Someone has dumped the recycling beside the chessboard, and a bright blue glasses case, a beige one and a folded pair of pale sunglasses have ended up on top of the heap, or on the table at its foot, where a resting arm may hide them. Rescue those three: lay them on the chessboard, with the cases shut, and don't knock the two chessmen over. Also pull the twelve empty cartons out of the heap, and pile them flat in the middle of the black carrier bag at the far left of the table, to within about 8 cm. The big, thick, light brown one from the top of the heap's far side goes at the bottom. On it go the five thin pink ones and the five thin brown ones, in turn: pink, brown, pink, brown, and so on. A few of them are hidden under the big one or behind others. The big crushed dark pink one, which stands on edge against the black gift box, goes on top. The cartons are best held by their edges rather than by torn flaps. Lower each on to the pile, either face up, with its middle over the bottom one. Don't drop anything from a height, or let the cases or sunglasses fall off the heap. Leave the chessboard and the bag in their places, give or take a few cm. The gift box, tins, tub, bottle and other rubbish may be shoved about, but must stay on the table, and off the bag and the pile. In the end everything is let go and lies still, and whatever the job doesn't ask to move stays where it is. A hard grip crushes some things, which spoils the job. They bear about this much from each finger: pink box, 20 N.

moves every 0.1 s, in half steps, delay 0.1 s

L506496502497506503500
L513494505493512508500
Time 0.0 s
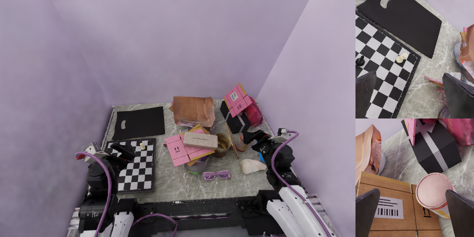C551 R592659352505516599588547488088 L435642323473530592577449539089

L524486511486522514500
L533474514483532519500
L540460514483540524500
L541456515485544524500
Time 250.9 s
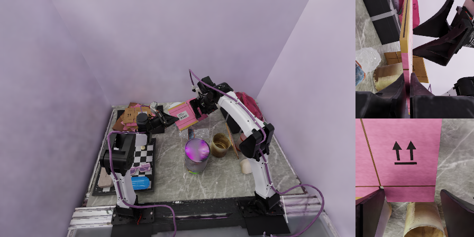C551 R531660387478588541588499548072 L496659382586496551510404475005

R496502499
R496502499
hold
R503482491504502501500
R508462484509502505500
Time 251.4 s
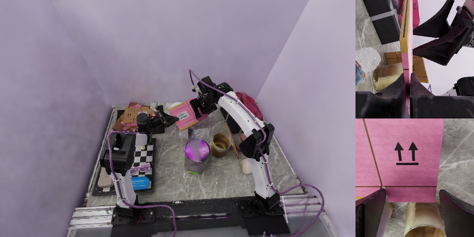C551 R531660387478588541587500548071 L496659382586496551510404475005

R525442473513504507500
R536424470518506510500
R555432475516508508500
R572452483513510505500
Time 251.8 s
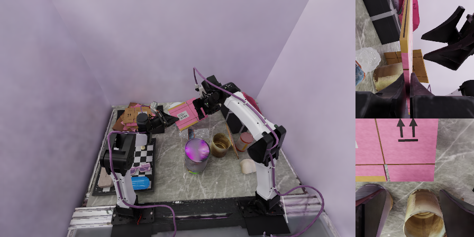C551 R535651380475585546588500548071 L496659382586496551510404475005

R581476493506510502500
R591494496503510499500 L487498502498494499496
R591498496501506496500 L475494504496490501496
R593496490501504496500 L466492507494486500496
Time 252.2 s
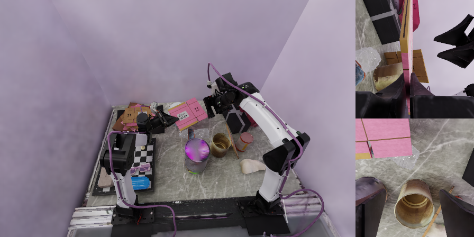C551 R549647377478584549591500542071 L496660382586497552511403477005

R563494495 L470486506496488499496
R565494497503502497500 L452478510496482499496
R568498499 L440478513494476498496
R584504496501502496500 L427480514491472497496
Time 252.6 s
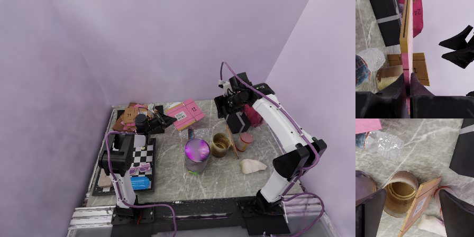C551 R559644374479583551592499540071 L491661383582499557512403481005

R568504499 L440480513492476497496
R571504502503504497500 L438482514492474497496
R569504508503502497500 L436486513490474499496
R583510510501502496500 L423490513488470498496
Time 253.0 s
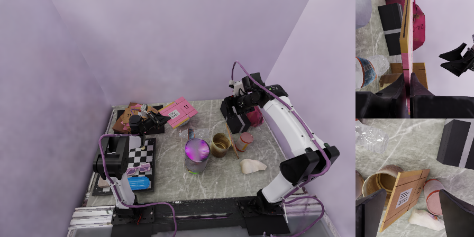C551 R570644373481583553593498536071 L482661385574502567514402488005

R570510512 L437486511491476497496
R570512518501502496500 L436488513491474497496
R566518523501500496500 L437490511489474496496
R579522528503502497500 L426490512487470495496
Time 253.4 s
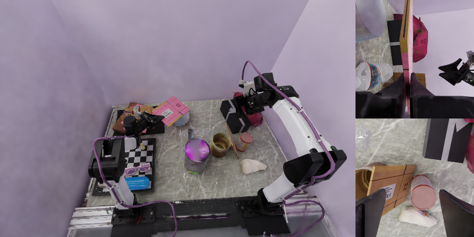C551 R582644374484583554594496533071 L473661387565506576514401495005

R567520526 L437486510491474497496
R567522532501502496500 L435486511492472497496
R564524540501498496500 L435488511491472497496
R574530548501500496500 L424492511489470496496
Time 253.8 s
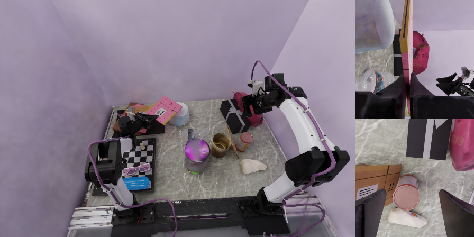C551 R592645376487582556595495529071 L464661389554509583514401502005

R565530544 L435490509491474497496
R565532551501502496500 L433488508491474497496
R564528554 L435488509491474497496
R575528563505500498500 L424488511489470496496
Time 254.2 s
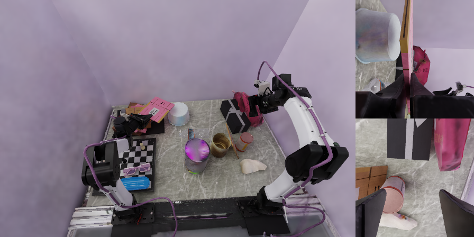C551 R602649380490582556596494526071 L454662391543514589512401510005

R565522555 L437486510492474497496
R564522552 L428484513492470497496
R558516552505498498500 L423478515492468497496
R553514553505498498500 L420474516492468497496
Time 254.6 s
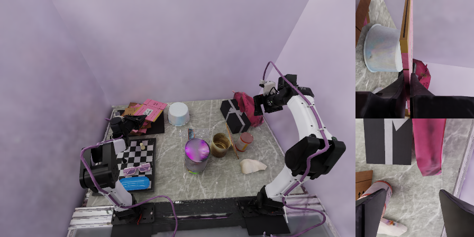C551 R612652385492582557597493524071 L445665392531521593509402519005

R542514543 L406472520492464497496
R528514529 L404466525494462498496
R514508522 L422462523498470499496
R510506520 L436478520500476500496
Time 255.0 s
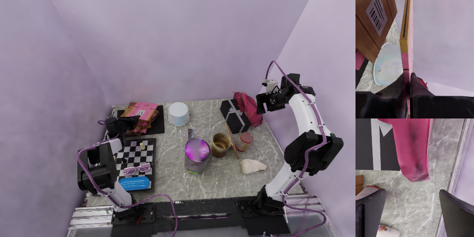C551 R616653388493581558597492523071 L432667394514528595504404528005

R509506522 L450492516503482499496
R509508518 L463494514503486499496
R507508511 L472506513504490499496
R505506504 L478514514504494499496
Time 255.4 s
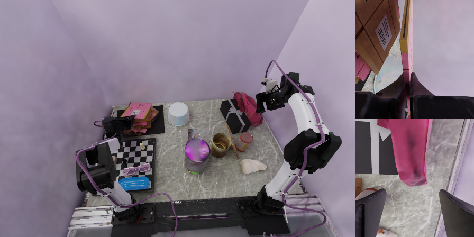C551 R617654390492581558597492524071 L427668395508530595502405530005

L483518513506496500496
R502496501 L486516510506496500496
L487506506506496500496
L488506504506498500496
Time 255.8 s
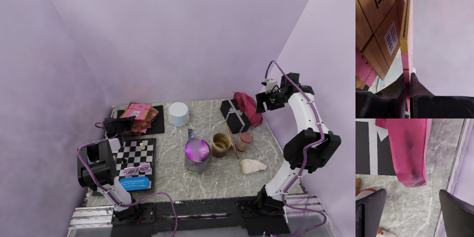C551 R617654391492581558597492524071 L426672396507530595501405530005

L490508505506498500496
L490514503
L491518501
L491512501
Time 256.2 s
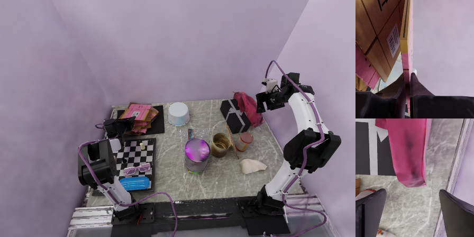C551 R617654391492581558597492524071 L426674396507530595501405530005

L490504503
L490498503506498500496
L490498503
L490498503
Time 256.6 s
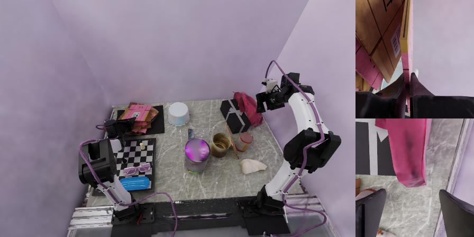C551 R617654391492581558597492524071 L426674396507529595501404529005

L490500503
L493500502
L496498501
hold
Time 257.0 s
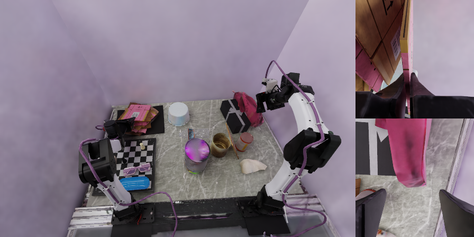C551 R617654391492581558597492524071 L425674396506528596501404528005

hold
hold
hold
hold
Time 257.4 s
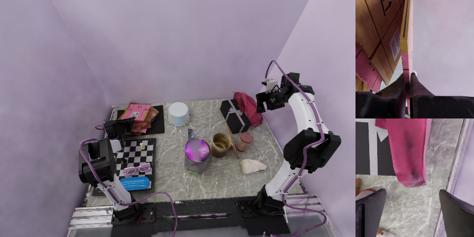C551 R617654391492581558597492524071 L425674396506527596501404527005

L500502500500500500536
L500502500500500500536
L500502500500500500531
hold
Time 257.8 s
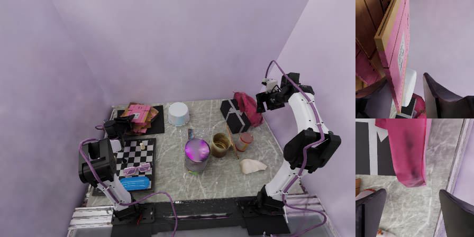C551 R617654391492581558597492524071 L425674396505527596501404527040

hold
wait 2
L499508502489500500500
L501510504483500500500
L500518506470500502500
